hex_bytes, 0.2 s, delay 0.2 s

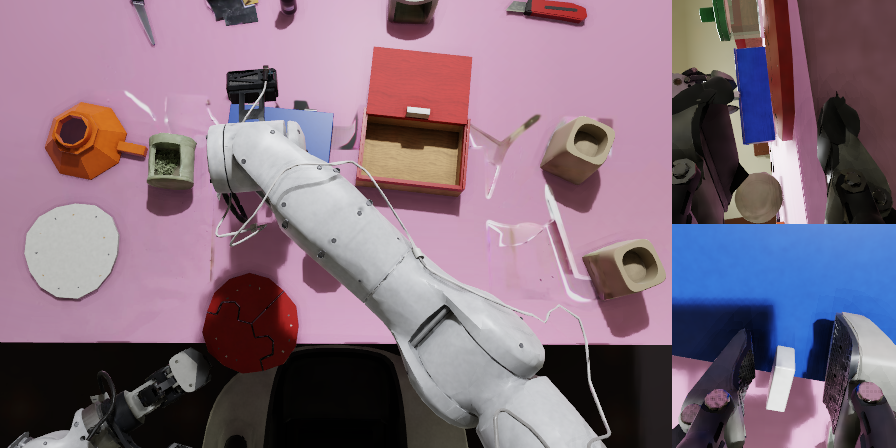R -92 859 251, -2 96 28, 100 0 10, 38. L -206 914 -58, 83 13 54, -11 99 -8, 38. Camera 925, 0 98 17, 100 0 0

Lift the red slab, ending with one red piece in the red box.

800800800800800800AE77F57FE8738307FF7ECBDB
